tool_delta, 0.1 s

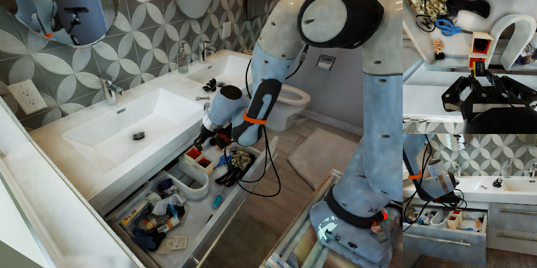R -6 613 663, -30 92 27, -59 4 -81, 36. Camera 524, 0 64 77, 100 0 0

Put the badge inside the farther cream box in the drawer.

R492502518498498507464
